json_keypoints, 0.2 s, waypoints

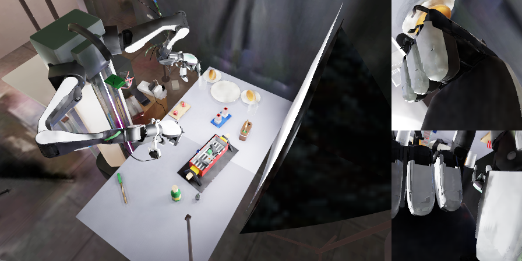R 370 -77 151, -36 21 -91, -53 -85 2, 21, tips 33 93 71, 35 46 76, 22 74 4, 40 70 -7, 51 71 -24. L 206 430 62, 69 -37 -62, 47 88 -1, 66, tips 32 -114 86, 34 -21 89, 20 -70 21, 33 -71 6, 48 -69 -7. Camera 799 -554 1161, -28 49 -83, 87 50 0
{"right": {"points": [413.6, -102.2, 260.2, 381.3, -59.9, 150.7, 359.4, -94.5, 151.4], "thumb": [33.3, 93.0, 71.1], "index": [35.1, 45.6, 75.8], "middle": [22.3, 74.3, 4.5], "ring": [39.7, 70.2, -7.0], "little": [51.3, 71.3, -23.7]}, "left": {"points": [123.6, 475.0, 136.7, 226.4, 468.4, 61.6, 185.8, 392.2, 62.3], "thumb": [31.8, -113.7, 85.5], "index": [33.8, -21.5, 88.7], "middle": [19.6, -69.9, 20.8], "ring": [32.8, -70.7, 6.2], "little": [47.8, -69.3, -7.2]}}

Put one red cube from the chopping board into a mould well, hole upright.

{"right": {"points": [413.5, -102.2, 260.2, 382.7, -57.7, 150.7, 358.1, -96.7, 151.5], "index": [35.1, 46.1, 75.6]}, "left": {"points": [111.8, 454.5, 140.5, 211.9, 445.5, 60.2, 164.5, 366.0, 63.5], "thumb": [31.8, -113.6, 85.5]}}
